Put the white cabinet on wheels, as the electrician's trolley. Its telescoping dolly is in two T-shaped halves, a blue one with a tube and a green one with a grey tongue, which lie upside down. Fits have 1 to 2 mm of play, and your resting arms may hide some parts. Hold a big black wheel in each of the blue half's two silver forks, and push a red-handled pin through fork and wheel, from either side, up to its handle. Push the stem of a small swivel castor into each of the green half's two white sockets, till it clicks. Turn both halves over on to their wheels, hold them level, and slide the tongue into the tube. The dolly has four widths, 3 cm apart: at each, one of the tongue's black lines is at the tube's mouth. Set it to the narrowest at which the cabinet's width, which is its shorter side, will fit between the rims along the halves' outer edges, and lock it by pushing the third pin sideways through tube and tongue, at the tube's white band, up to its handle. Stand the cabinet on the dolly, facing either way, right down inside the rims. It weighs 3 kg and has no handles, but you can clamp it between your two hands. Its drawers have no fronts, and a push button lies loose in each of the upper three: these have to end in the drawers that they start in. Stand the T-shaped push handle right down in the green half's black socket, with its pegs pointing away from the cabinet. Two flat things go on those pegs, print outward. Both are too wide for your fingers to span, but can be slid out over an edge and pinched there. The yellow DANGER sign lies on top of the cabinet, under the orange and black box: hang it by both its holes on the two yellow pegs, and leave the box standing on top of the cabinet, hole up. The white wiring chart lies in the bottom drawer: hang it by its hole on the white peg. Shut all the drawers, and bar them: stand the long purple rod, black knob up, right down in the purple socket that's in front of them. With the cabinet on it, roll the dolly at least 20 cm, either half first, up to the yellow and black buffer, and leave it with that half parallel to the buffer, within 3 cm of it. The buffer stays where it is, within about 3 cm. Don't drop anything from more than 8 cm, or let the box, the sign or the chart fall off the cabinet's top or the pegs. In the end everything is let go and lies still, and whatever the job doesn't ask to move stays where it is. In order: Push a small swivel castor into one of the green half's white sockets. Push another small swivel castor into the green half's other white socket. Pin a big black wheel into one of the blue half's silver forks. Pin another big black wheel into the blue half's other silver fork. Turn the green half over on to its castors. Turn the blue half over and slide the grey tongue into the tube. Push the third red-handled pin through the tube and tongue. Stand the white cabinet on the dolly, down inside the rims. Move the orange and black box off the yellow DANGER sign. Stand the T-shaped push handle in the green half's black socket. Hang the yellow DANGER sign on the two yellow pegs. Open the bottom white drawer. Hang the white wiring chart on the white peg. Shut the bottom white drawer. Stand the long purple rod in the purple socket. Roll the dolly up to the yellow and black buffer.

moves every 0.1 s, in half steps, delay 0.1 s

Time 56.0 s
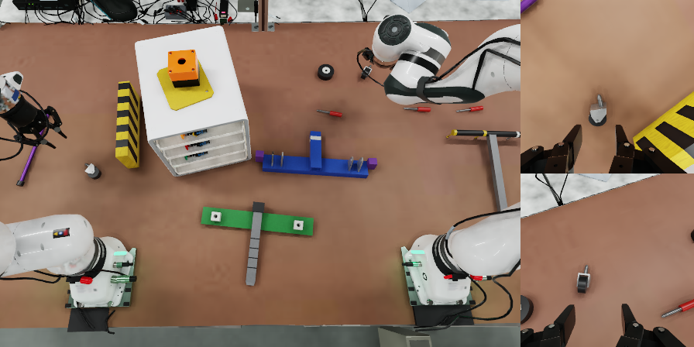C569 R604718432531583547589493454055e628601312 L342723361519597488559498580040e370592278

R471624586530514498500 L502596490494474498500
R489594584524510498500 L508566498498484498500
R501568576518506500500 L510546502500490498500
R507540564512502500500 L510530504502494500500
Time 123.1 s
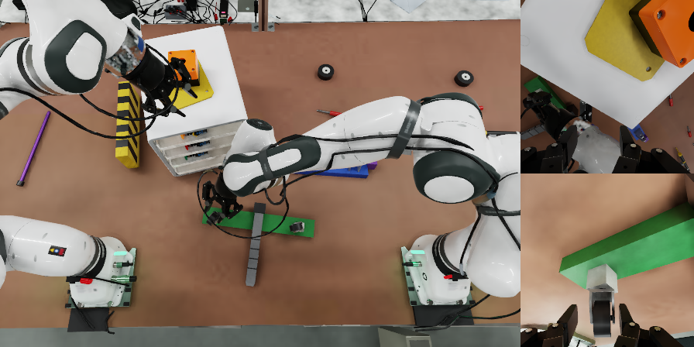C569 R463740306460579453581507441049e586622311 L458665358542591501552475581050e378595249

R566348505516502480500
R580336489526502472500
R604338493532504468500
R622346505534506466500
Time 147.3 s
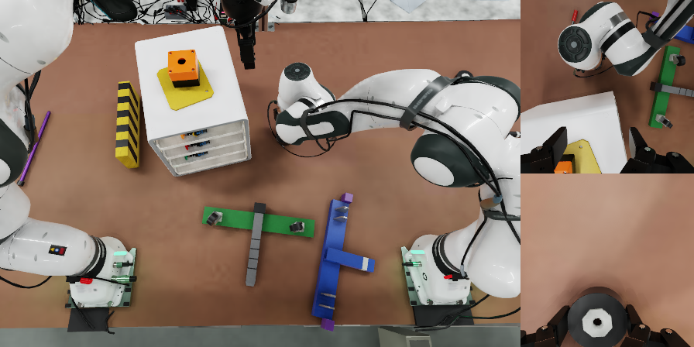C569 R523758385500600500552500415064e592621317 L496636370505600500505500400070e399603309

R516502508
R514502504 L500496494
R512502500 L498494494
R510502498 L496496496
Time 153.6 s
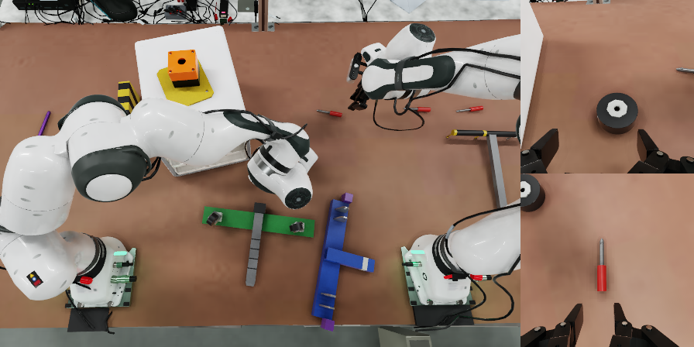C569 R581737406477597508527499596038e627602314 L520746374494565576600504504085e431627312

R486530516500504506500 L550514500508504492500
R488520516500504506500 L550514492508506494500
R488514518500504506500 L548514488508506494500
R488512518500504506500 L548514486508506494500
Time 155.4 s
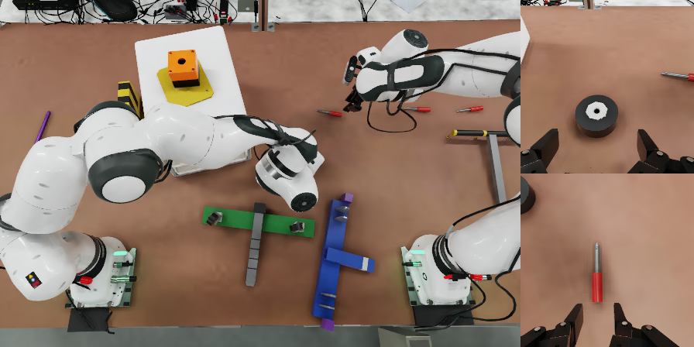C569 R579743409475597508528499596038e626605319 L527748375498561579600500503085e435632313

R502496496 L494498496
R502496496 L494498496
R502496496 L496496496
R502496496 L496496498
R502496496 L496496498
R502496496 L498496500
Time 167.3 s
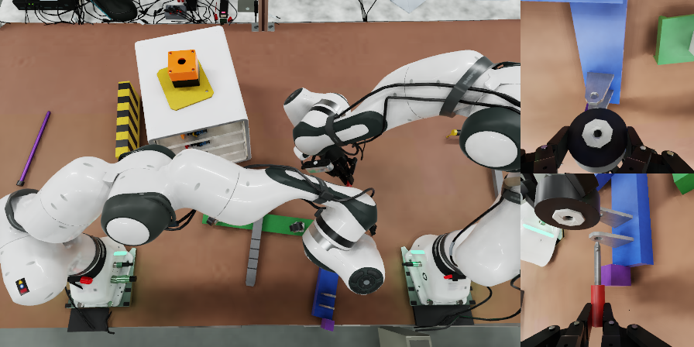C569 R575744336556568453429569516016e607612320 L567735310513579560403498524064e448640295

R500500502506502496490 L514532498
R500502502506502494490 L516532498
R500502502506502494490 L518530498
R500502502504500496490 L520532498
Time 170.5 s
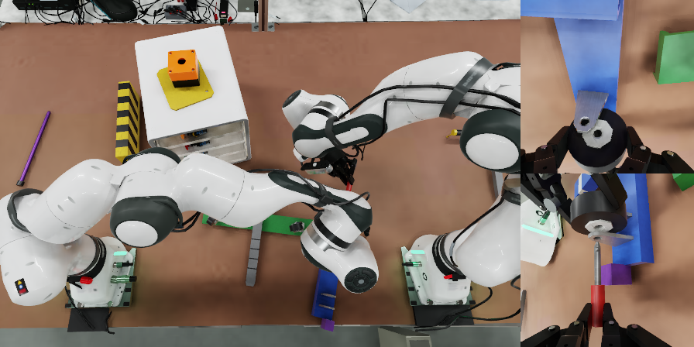C569 R575744336557568454431570518016e606612320 L565744310511579560403496523064e449644295

L528516496502504494490
L528514496502504494490
L528514496502504494490
L524514498
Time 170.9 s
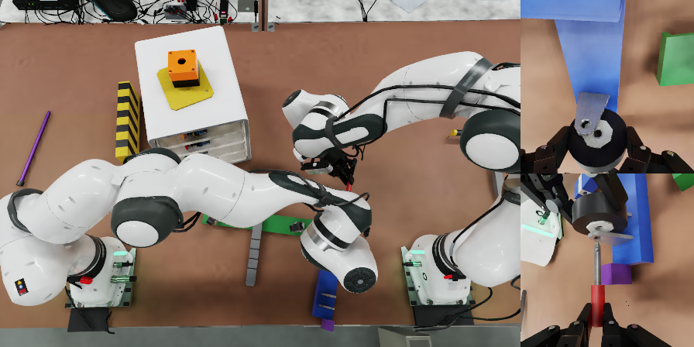C569 R575744336557568454431570518016e606612320 L566744310512579560403497524064e449644295

L520512498
L514506500
L508500502
L504496504
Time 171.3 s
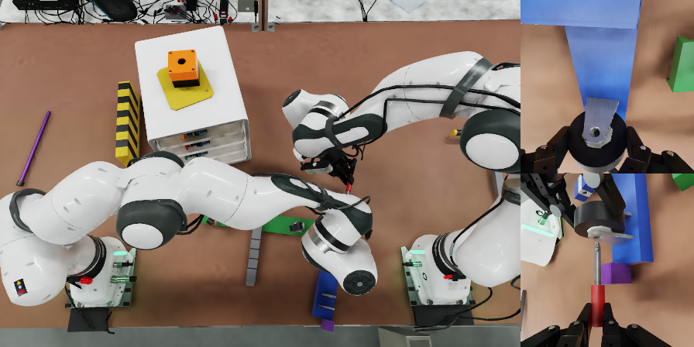C569 R575744336557568454431570518016e606612320 L568747310514579560403499525064e450647294

L500494504
L498496504
L496498502
L496498502
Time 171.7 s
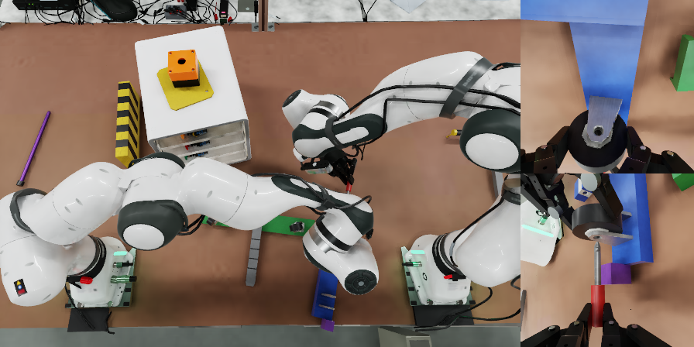C569 R575744336557568454431570518016e606612320 L569746310515579560403499525064e451647294

L496498502
L496498502
L496498502
L496498502
L496498502
L496498502
L496498502
L496498502
L496498502
L496498502
L496498502
R500500494 L496498502
R500502488 L496498502
R500502486 L496498502
R500502482 L496498502
R500502480 L496498500
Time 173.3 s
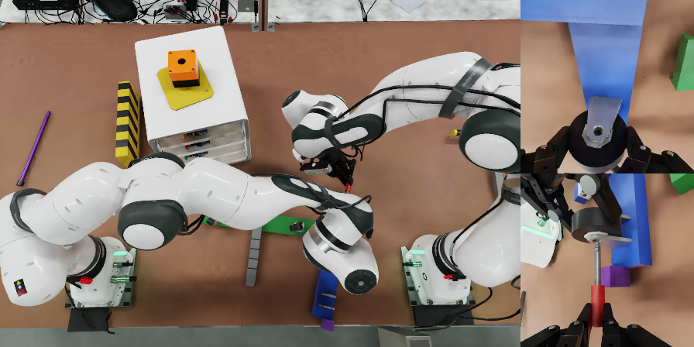C569 R574744335557568454431570517016e606612320 L569746310515579560403499525064e451647294

R502502480 L498498500
R502502476
R500502470
R500502468
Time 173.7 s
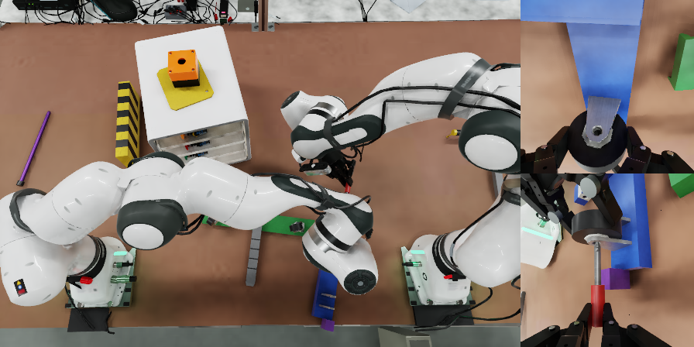C569 R574744334557568454430570517016e606612319 L569746310515579560403499525064e451647294

R500502464
R498502460
R498500462
R496500466
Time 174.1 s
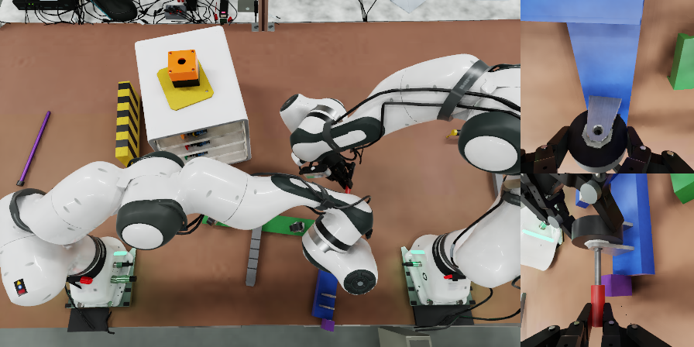C569 R574745332558567454431570516016e605612319 L569746310515578560403499525064e450647294

R496498466506502500490
R498498472508502500490
R500498474508502500490
R500498474508502502490 L500502496
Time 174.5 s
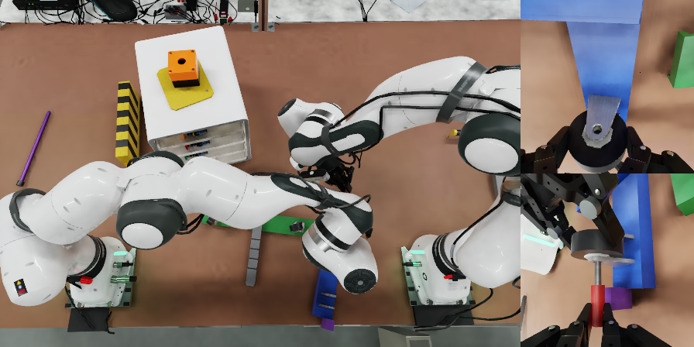C569 R573745328558566453431571514016e605612318 L569746310514578560403499525064e450647294

R500498476508504502490 L500502496
R500498476508504502490 L500502496
R500498474510504502490 L500502496
R500498476510504502490 L500502496
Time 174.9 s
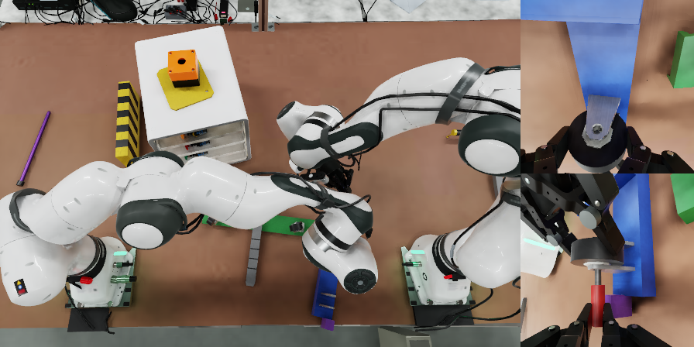C569 R572745326558566453431571514016e604612318 L569746310514578560403499525064e450647294

R500498474510504502490
R500498472510502502490
R500498472510504502490
R498498468510504502490
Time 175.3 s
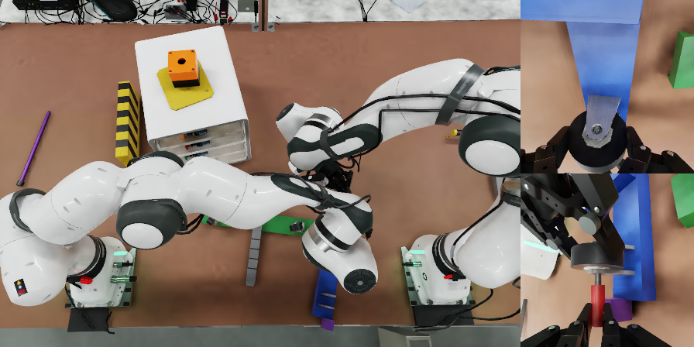C569 R572745325559566453431571514016e604612318 L569746310514578560403499525064e450647294

R498498462510504504490
R496498462508504504490
R496498464508504504490
R498498468508504504490
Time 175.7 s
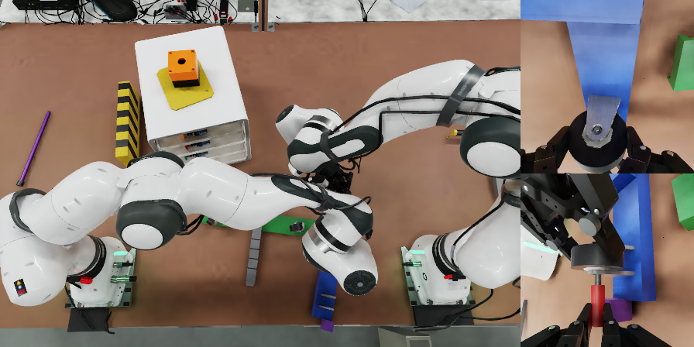C569 R572745324559566454431571514016e604612317 L569746309515578560403499525064e450647294

R498500468508504504490 L500500506
R498500470506504504490 L500500506
R498500470506504502490 L500500506
R498500470506504502490 L500500506
R498500470506504502490 L500500506
R498500470506504502490 L500500506
R498500470506504502490 L500500506
R498500470506504502490 L500500506
R496498472504504500490 L502498516502498500490
R496496474504506500490 L504496528
R492496460502506500490 L504494540504498500490
R489496444502506498490 L506492550
R489496440 L508492554506498500490
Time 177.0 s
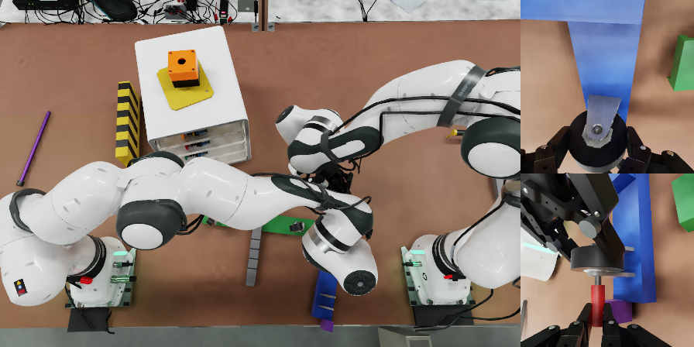C569 R572744323559566453431571515016e604611317 L569746310514578560403499525064e450647294

R491498444502504498490 L508492550506498500490
R492498446 L508492548506500500490
R492498446 L508492548506500500490
R492498446 L508492548506500500490
R492498446 L508492548506500500490
R494498454 L508494538
R496498462 L506494528
R498498468502504500490 L506496520504500500490
R498498472 L504496516
R500498478504504500490 L504498510
R500498482 L502498504502500502490
R502498488 L502500498
R504498492506502500490 L502500492
R504498492 L502500492
R504498492 L502500492
R504498492 L502500492
R504498492 L502500492
R504498492 L502500492
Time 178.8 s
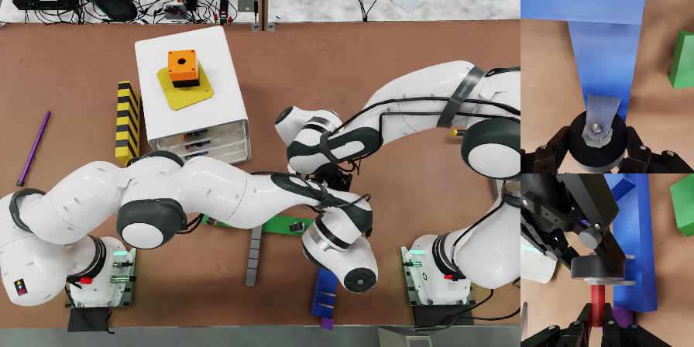C569 R571744322559566453431571515016e604611317 L568746311514578560403499524064e450647294

R504498492 L502500492
R504500494 L504502494
R504500496 L504502496
R504500500
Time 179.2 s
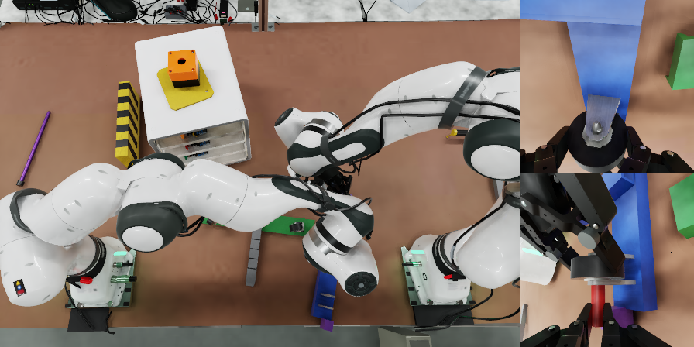C569 R571744321559567454432571517016e605611316 L568746310514578561403498524064e451647293

hold
hold
hold
hold
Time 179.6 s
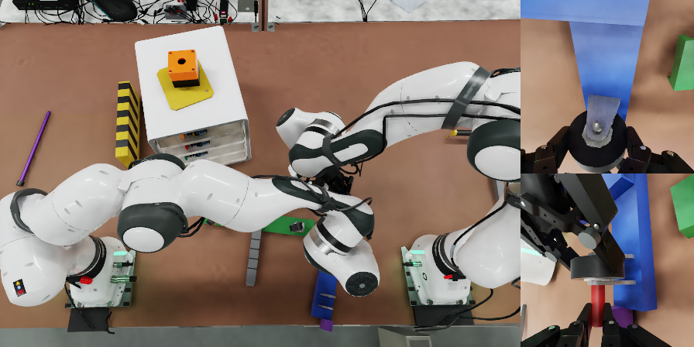C569 R571744321558568455431571517016e605610315 L569746310513578561403498524064e451647293

hold
R500500502498500500524 L500502502498502500525
R500500502498500500524 L500502502498502500525
R500500502498500500524 L500502502498502500525
R500500502500500500514 L500502500498502500520
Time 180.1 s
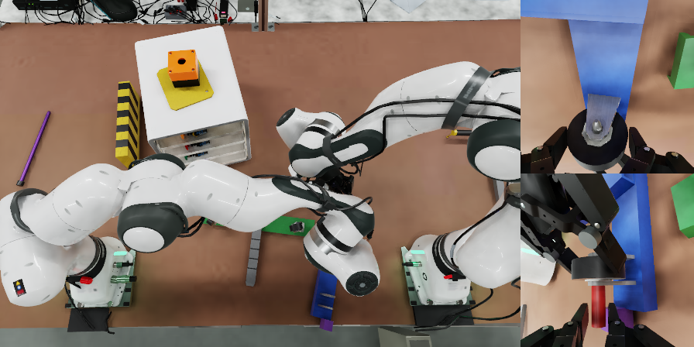C569 R572744321558568455431571517032e605610315 L569746311513578561403498524076e451647293

L498504492498502500507
L498506488
L498506486
L498504488
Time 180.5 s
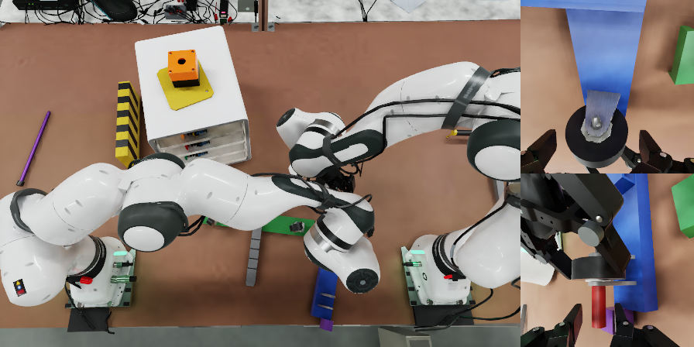C569 R572744321558568455431571517039e605610315 L569745311514578561403498524089e451647293

L496504490
L496502494
L496500498
hold
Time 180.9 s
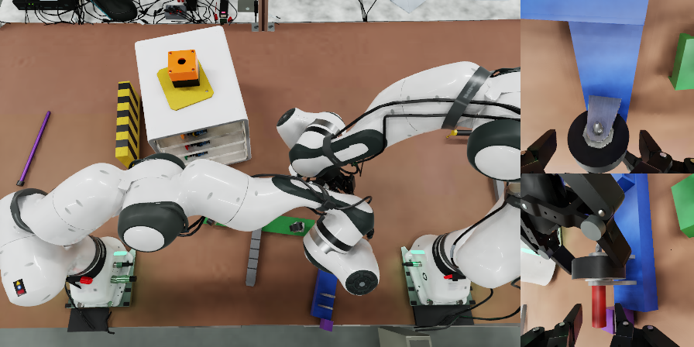C569 R572744321558568455431571517039e605610315 L569746310514578560403498525089e451647293

R482480516 L494474484
R464462528 L490452468
R479438568508504502500 L480420454
R499420600516508506500 L468392450
